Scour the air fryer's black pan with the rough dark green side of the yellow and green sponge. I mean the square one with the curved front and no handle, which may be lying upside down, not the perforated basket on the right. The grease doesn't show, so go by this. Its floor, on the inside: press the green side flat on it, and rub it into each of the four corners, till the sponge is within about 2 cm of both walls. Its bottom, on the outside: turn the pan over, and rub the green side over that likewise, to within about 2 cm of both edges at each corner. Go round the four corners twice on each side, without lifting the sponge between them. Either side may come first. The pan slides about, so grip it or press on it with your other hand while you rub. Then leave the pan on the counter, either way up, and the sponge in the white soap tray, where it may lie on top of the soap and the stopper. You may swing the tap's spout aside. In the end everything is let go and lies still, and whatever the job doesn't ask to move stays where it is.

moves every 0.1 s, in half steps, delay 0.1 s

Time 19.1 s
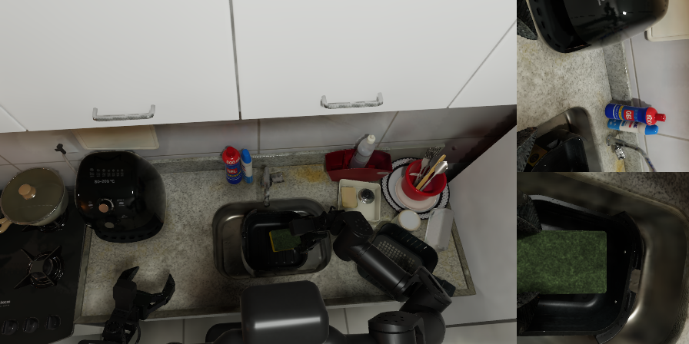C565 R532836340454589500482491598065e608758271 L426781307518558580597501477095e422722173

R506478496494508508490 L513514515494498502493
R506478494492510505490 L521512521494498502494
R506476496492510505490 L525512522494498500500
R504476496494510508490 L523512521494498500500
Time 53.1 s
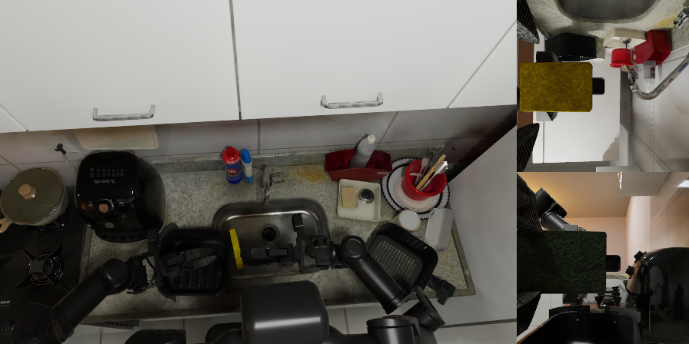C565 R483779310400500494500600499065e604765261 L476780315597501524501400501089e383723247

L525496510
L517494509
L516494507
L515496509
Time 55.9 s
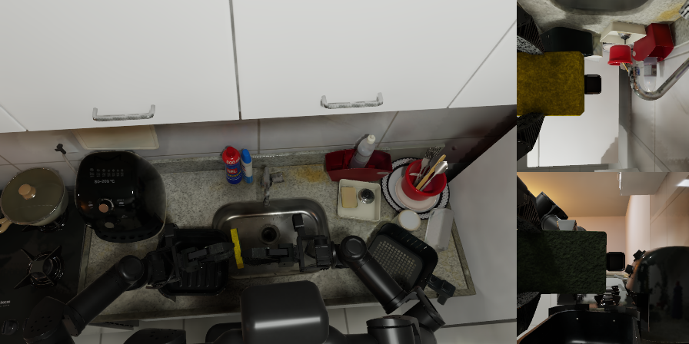C565 R484779310400500494500600499065e604765261 L488779319597501524501400500065e385729250

R498498496
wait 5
R498498498500500500526
R498498498500500500526
R500498500500500500521
R502500502500500500510
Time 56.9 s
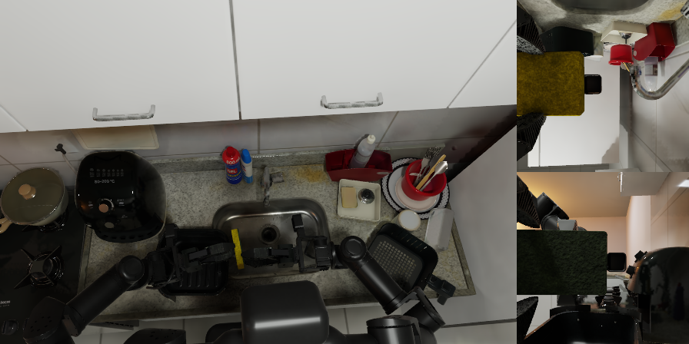C565 R483779309400500494500600499084e604765261 L489779318597501524501400500065e385729250

hold
hold
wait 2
R512502501502500500500
R524502499
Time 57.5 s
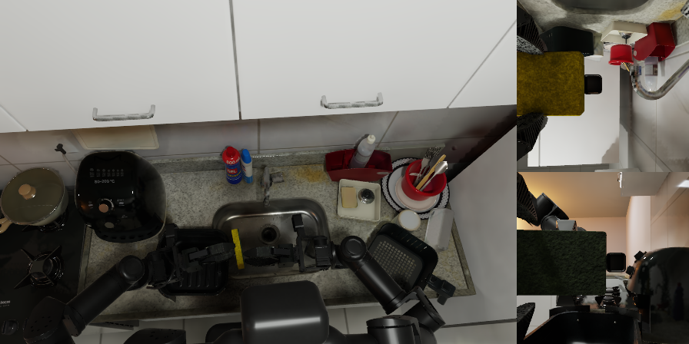C565 R484779310400500494500600499091e604765261 L489779318597501524501400500065e385729250

R532504502504500498500
R532504500
R522502499504500498500
R512504497506500496494 L488502499
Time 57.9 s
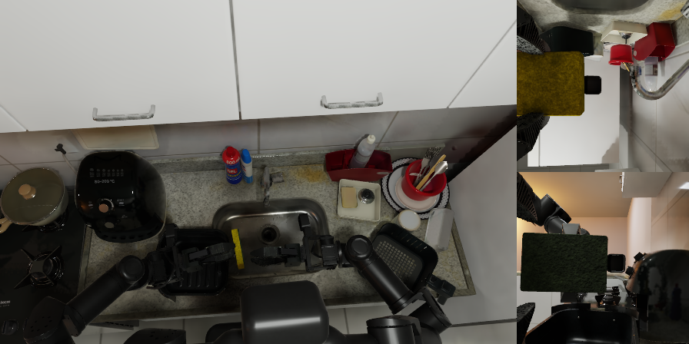C565 R489779310400500494500600502091e607763261 L489779318597501524501400500065e385729250

R506502494508498496494 L476502497500500502490
R506502494508500498494 L468504494500500506490
R506502496508500498500 L468504492
R506504496508500496500 L468502492500502504490
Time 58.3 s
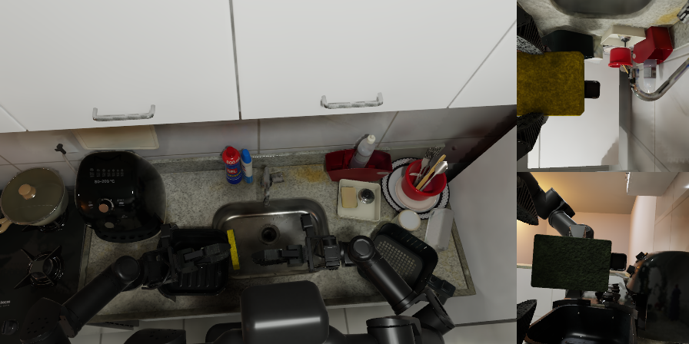C565 R490780309400502493502600507085e609762260 L485779318597502524502400500065e384727249

R506504496510500497500 L468502492
R500504492516498497500 L468504498499502512490
R497508490520498495500 L468508498497502520490
R495506488524498493500 L470504500497502522490
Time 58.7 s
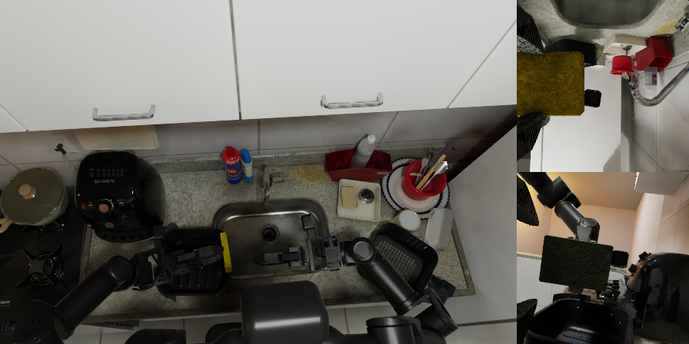C565 R491781308400506493504599517084e610762259 L479781316597509523508400502065e383723248

R496502492514500497500 L482500499499502512490
R497502490518500495493 L482504501499504518490
R495510486529498492493 L478512499496504530490
R495504486522498495494 L480502505499502522490
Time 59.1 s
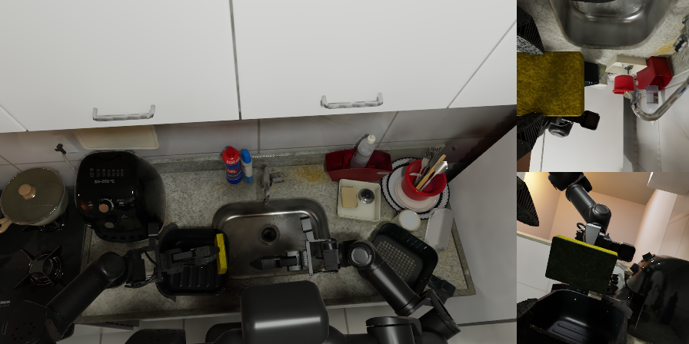C565 R490783306401511493509595531082e611761257 L474784316595524520523403505065e382719247

R495506486520498495494 L482502503497504522490
R493510482528498494500 L476512501494506530490
R493504484522498495500 L480500505499504522490
R493506482520496495495 L482502503499504522490
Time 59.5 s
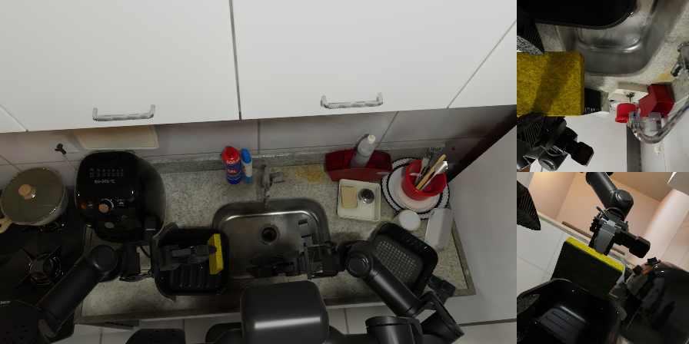C565 R489784304402517495512587548076e612761255 L470786316590541517540409507065e381714247

R493512484527496492495 L476510499496504530490
R493506484520498493500e501502482 L482502505499504522490
R491506481522498495494e499504480 L482502505499504522490
R487508483528496494495 L478510503496504530490
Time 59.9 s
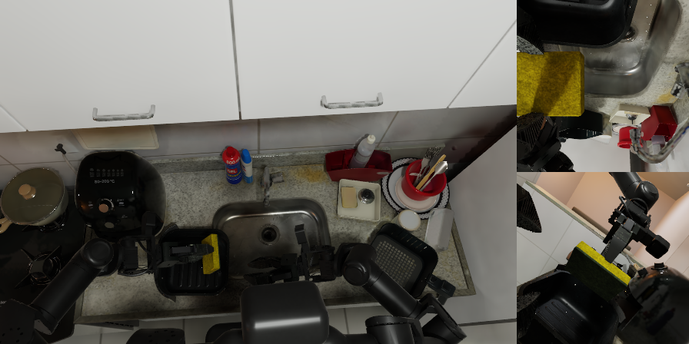C565 R488786301403523496516577562071e613760253 L466788316581557513556418508065e381713247

R487504481520496495500 L484502503497504522490
R485504485516496497494 L490500503499504518490
R479510487518494495495 L486508503499504522490
R473510484520492495500 L486506501499504522490
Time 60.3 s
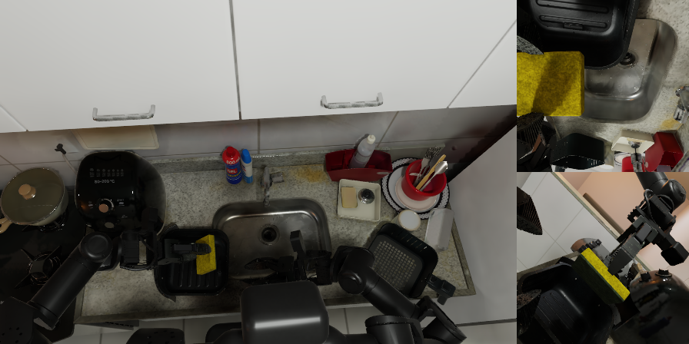C565 R485788299404527498517566574066e613761251 L462791316570571510570429510065e381713248

R479502491516494499500 L492502502499502514490
R479500491514494499495 L494504502499502512490
R476504493516494497495 L492508502499504516490
R470504492518494497500 L492508502499504518490
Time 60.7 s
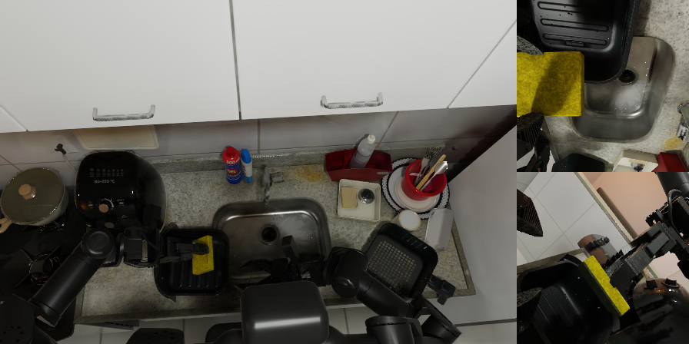C565 R481791297405531497515556581062e611762252 L459793316561579507579439510065e381714249

R470506492516494499500 L492508502499504518490
R469504490516492499494 L492510502499504518490
R471506490518492497495 L494510504501504518490
R471506490518492497500 L494510504501504518490
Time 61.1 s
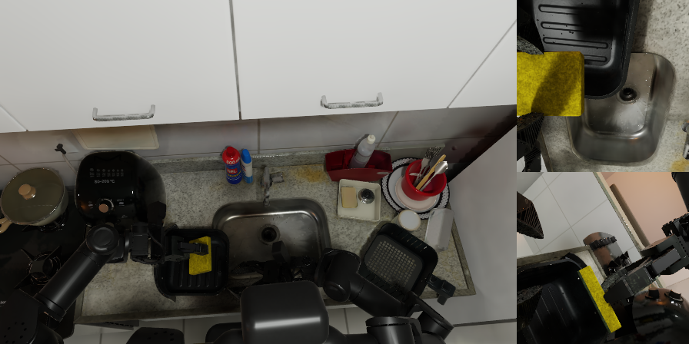C565 R476793296406534496513545588057e608764255 L456795316549587505587451508065e382716252

R471506490516494497500 L494510502499504518490
R471506490516494497495e478512507 L494512502499502518490e507524512
R471506490518492497495 L494512502499502518490e507524510
R469504488518492497500 L496514498499504516490
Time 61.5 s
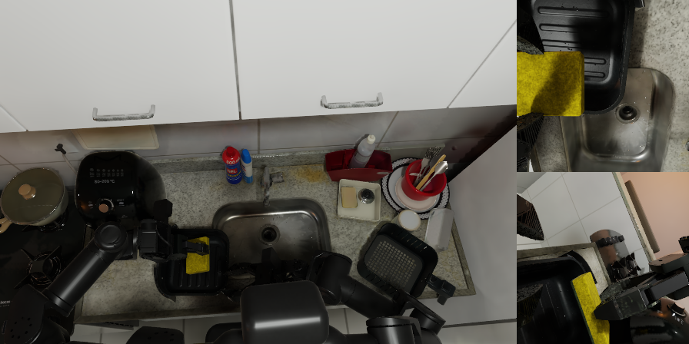C565 R471795294407537497510533594053e605765257 L454798317536593503593464507065e383719255

R471504490516492497500 L494512500499504516490
R480502495510496499500 L498506502499502510490
R484502495510496499495 L500504502501502510490
R482506495512496499495 L494508500501502512490
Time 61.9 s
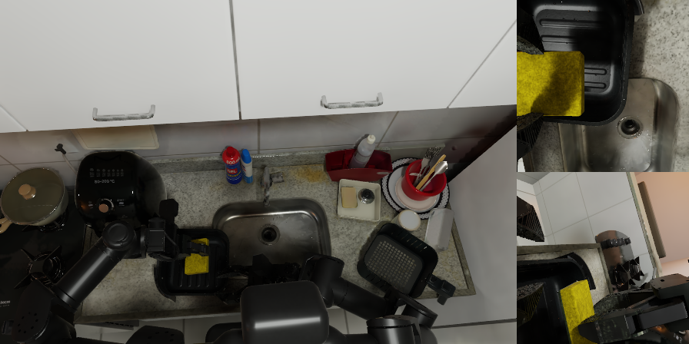C565 R466797293408540497507524597051e602766259 L452800316527596502596473505065e385722257

R478504495512496499500 L496508500499502512490
R480504495510496499500 L494508502499502512490
R482502495510496499500 L498506502499502510490
R484504495508496498500 L498506502499502510490
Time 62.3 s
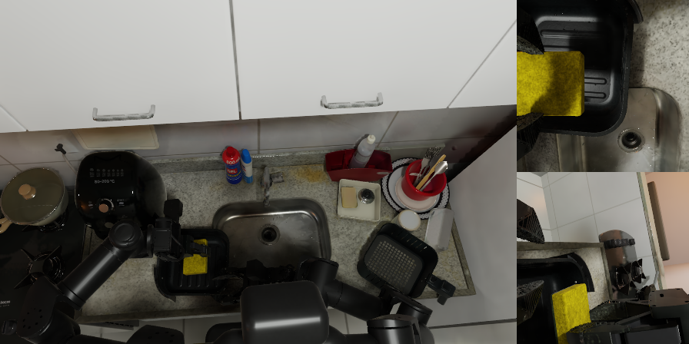C565 R463798292409541497504516599047e600767261 L451802316518598501598482504065e386724259

R486502495506496498500 L500504500500502506490
R488502497506496498500 L500502500500502506490
R490502497508498498500 L496504502502502508490
R490502497506498498500 L500504502502502506490
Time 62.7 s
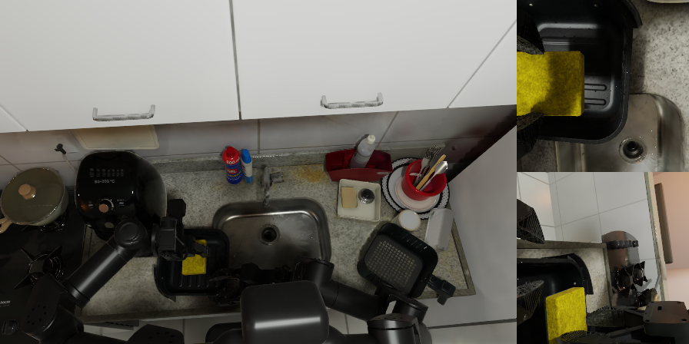C565 R461799291410543497502511599047e598767263 L450803316512599500599488503065e387725261

R488500495506498500500 L498504500500502506490
R488500497506498500500 L498502502500500506490
R490502495506496498500 L498502502500500506490e499490510
R490502497506498498500 L496504502500502506490e499486512
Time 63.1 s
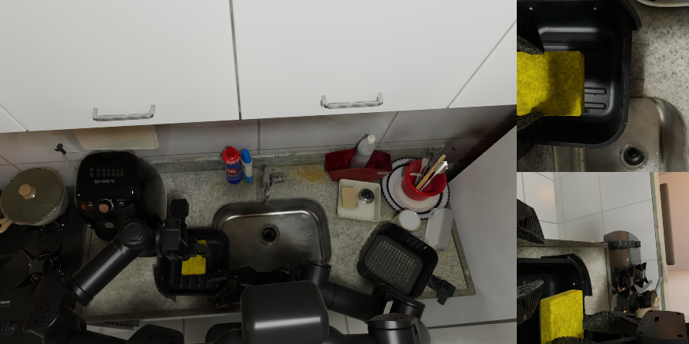C565 R459800290410544498501507600047e597768263 L449804316508600500600492503065e387726262

R490502497506498498500e490504499 L496502502502502506490
R490504495504498500500 L494502504502500506490
R490502495504498500500 L496502502500500506490
R490504493504498498500 L498504502500502506490
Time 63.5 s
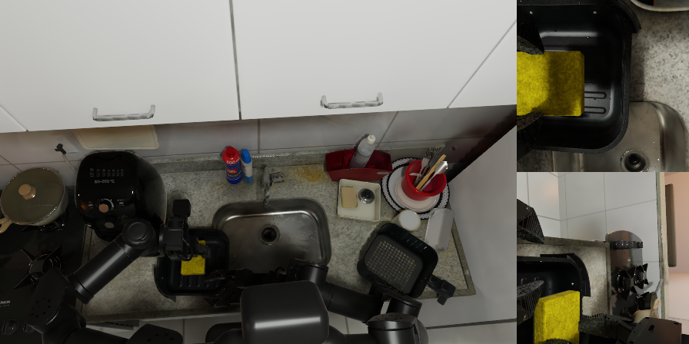C565 R457800290410544499500503600047e595768264 L449805316504600500600496502065e388725264

R488502495506496498500 L498504502500502506490
R490500497 L498502502e499486510
R496498500 Le498484506
L494498504
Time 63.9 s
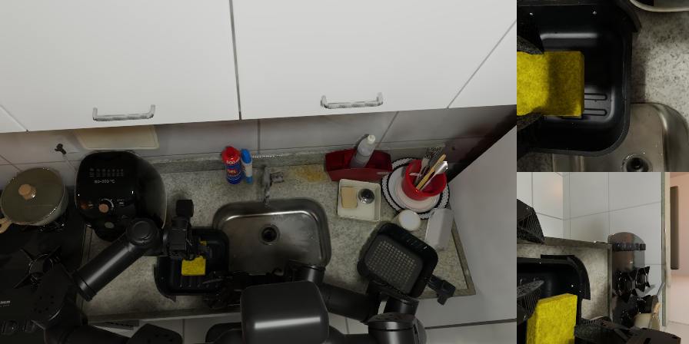C565 R456801290411546498498500600047e594768265 L449806316501600499600499501065e388725266

L496498502
hold
hold
hold
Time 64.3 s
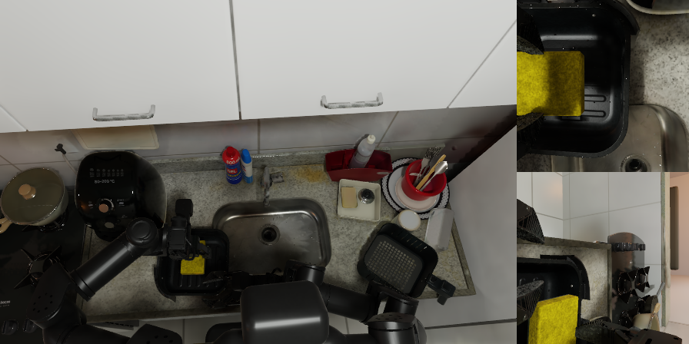C565 R456801290411545498498500600047e594768265 L448806317501600500600499501065e388724266

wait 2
R494510500
R488520499
R486530499500502500500
R486530499
R488530495
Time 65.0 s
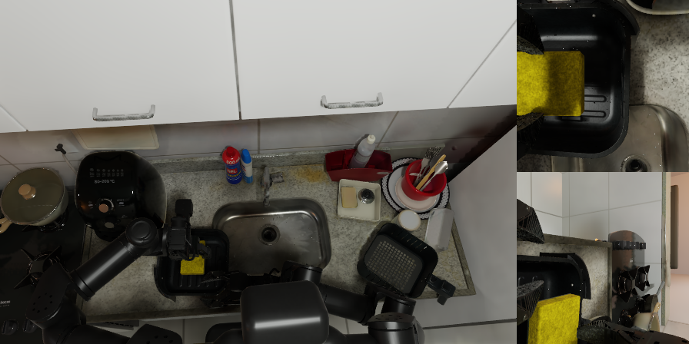C565 R454804290411545499499499600047e592769265 L448806316501600500600499501065e388724266

R488530497
R490530497498502500500
R492528498
R492526496
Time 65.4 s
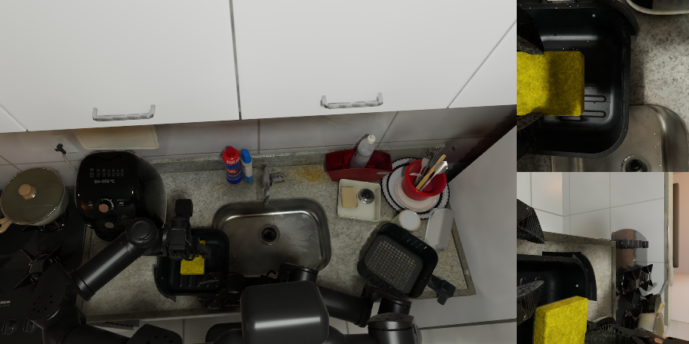C565 R452809290411545500499499600047e590770264 L448806316501600500600499501065e388724266

R492522498
R496522498500502498494
R498520498500502498494
R498518496498500500495
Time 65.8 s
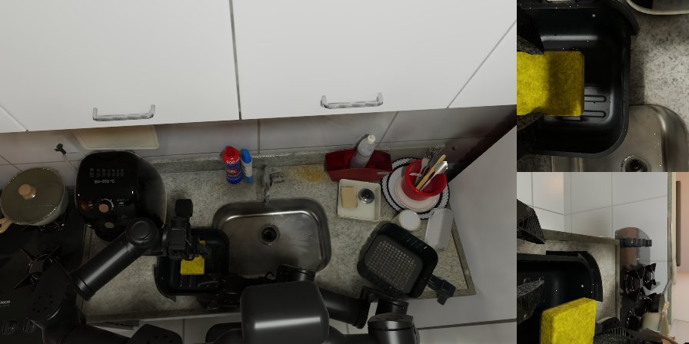C565 R451813290411545501500499600044e589771263 L448806316501600500600499501065e388724266

R498516496
R500516496
R498514496
R500514498
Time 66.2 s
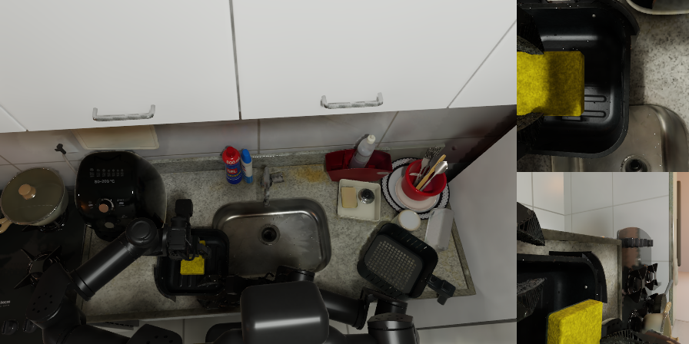C565 R450816290411545500500499600041e588771263 L448806316501600500600499501065e388724266

R500512496
R500512496
R498512496
R500512498
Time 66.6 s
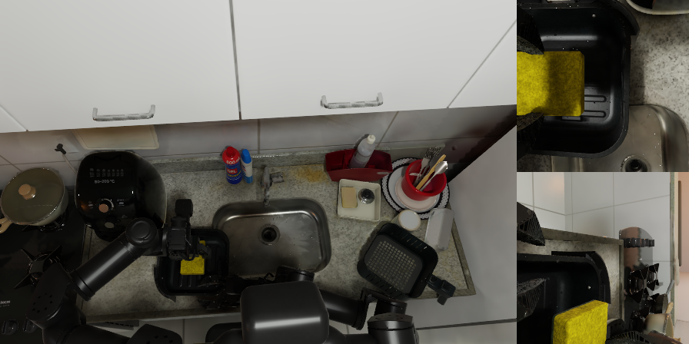C565 R450818290411545500500499600041e588771263 L448806316501600500600499501065e388724266

R500512496
R500514496
R500514496
R500512496
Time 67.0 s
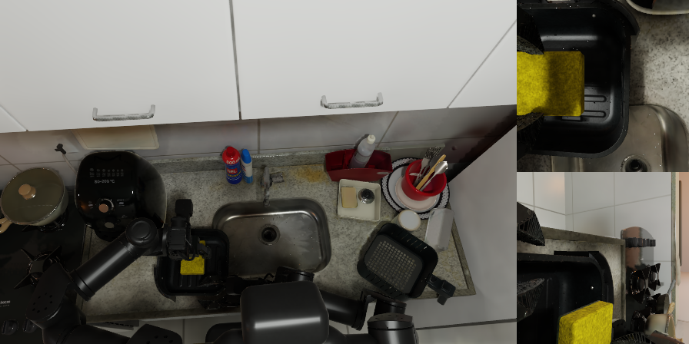C565 R450820290411545500500499600041e588771262 L448806316501600500600499501065e388724266

R500512496
R498510496
R500506496500500500460
R500502496500500500460
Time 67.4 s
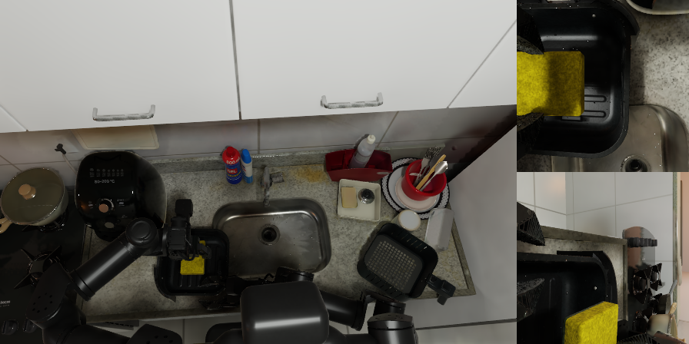C565 R450821290411545500500499600037e587771262 L448806316501600500600499501065e388724266

R500502498500500500468
R502504498500500498488
R502506498498500498492
R502506498498500498492
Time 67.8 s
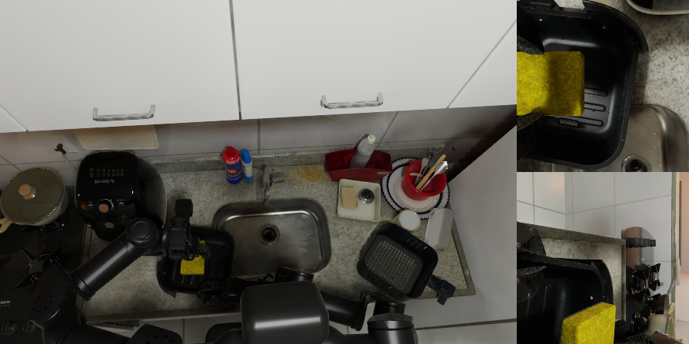C565 R450821290410545501500499600009e587771262 L448806316501600500600499501065e388724266

R502506498498500500492
R502506498
R502504498
R502506498
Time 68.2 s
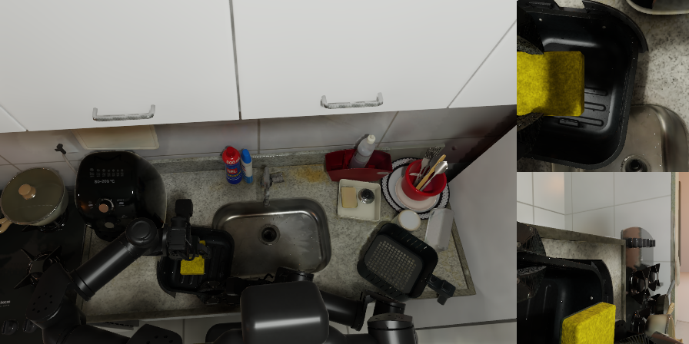C565 R450821290410544500500499600009e587771262 L448806316501600500600499501065e388724266

R502506498
R502506498
R502506498
R502506498
R502506498
R502506498 L502512502500502502490
R502506498 L502524502500504502490
R502506498 L504532500500506500490
R502506498 L502534498
